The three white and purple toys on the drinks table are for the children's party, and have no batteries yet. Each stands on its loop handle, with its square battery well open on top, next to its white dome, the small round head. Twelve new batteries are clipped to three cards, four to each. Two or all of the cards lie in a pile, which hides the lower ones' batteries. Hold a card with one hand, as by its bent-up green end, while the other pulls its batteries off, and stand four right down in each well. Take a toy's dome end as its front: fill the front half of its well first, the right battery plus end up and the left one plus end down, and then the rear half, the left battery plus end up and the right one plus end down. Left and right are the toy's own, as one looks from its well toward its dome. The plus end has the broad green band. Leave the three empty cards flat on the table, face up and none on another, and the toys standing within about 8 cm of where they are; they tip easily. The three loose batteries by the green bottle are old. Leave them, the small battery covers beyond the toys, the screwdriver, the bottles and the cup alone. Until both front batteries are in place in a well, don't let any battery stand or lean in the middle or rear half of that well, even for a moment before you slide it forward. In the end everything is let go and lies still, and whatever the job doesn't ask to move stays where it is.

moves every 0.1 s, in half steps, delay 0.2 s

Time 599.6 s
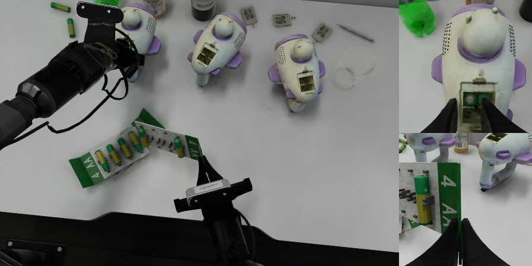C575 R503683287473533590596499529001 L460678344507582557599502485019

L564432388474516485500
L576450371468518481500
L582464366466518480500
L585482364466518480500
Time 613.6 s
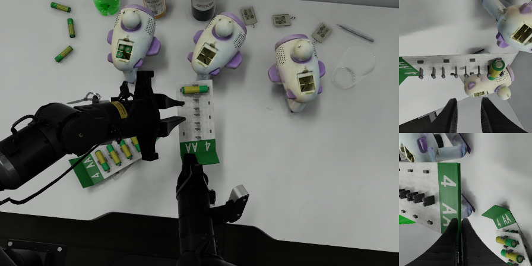C575 R497682288491544589489589455001 L493661304561571535495459591020

R489504495 L504496504
R494504497 L504496502
R496504498 L504496500
hold
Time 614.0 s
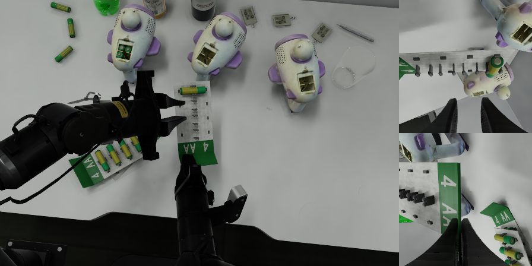C575 R496683287490545589489588454001 L493661304562571535495459591020

hold
hold
hold
hold
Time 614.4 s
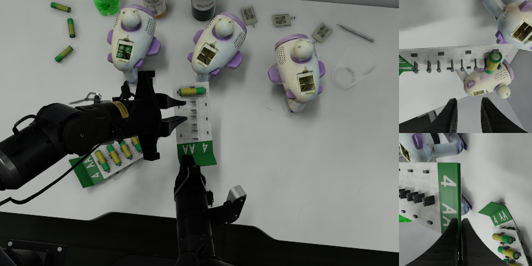C575 R496683287490545589489588454001 L494661304562570535495459591020

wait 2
L486508520496498500500
L474516539494498499500
L472526551492498499500
L476530553492500497500
L485520532492500499500
L493510513
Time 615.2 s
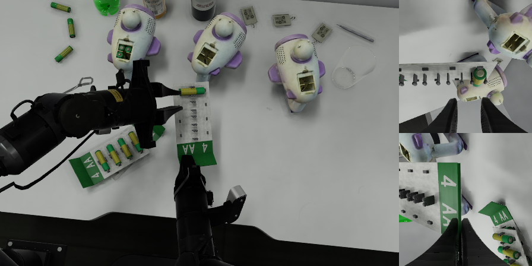C575 R496683287490545589489588454001 L491663310562570535493461592020

L496502500
L498502496
L498504496
L498504496
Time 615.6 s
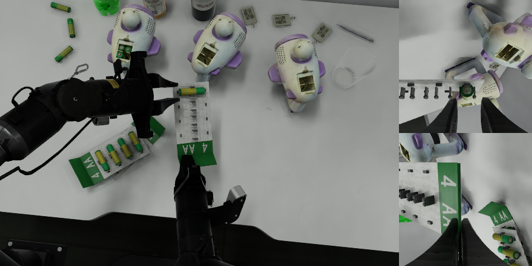C575 R496683287490545589489588454001 L490665314562571534493462592020

L498502496
hold
hold
hold
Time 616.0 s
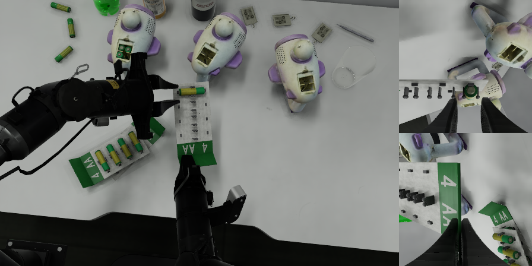C575 R496683287490545589489588454001 L490665313562571532493463593020

hold
L509510507
L517522512
L526524515
L530522517
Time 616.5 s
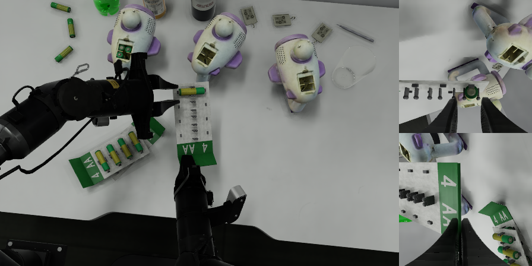C575 R496683287490545589489588454001 L490666313562571532493465593020

L532512513
L527508509
L517504506
L508502503
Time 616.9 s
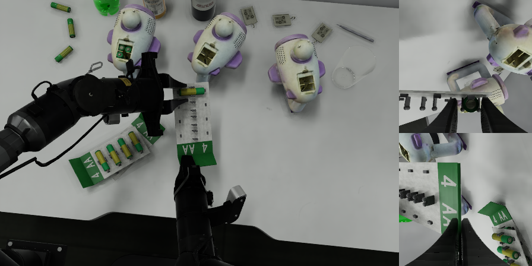C575 R496684287490545589489588454001 L494669315562572531493465593020

L504502504
L504502504
L504502502
L504502502
hold
